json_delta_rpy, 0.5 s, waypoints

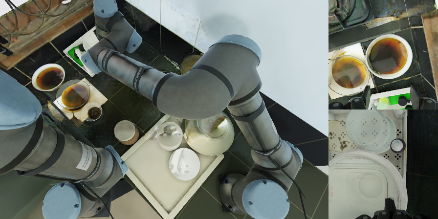R 688 291 112, 27 33 -90, -57 -70 -43, 3. L 523 581 290, 8 -4 -100, 86 51 5, 59. Camera 81 1 761, 37 -1 -93, -1 -100 0

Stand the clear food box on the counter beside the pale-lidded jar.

{"right": {"position": {"x": -25.7, "y": -34.3, "z": 76.8}, "grip": 0.00}, "left": {"position": {"x": 0.0, "y": 0.0, "z": 0.1}, "grip": 0.67}}
